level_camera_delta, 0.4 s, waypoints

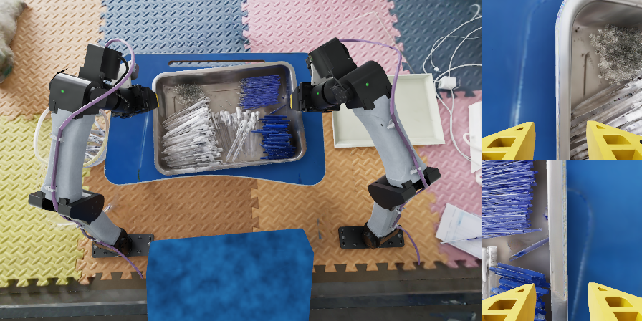R 143 763 349, -32 92 24, 95 31 9, 32. L -265 761 347, 32 91 28, 93 -36 11, 32. Camera 833, -2 97 25, 100 3 0

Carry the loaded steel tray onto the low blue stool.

R483538511500500500499 L517537511499500500499
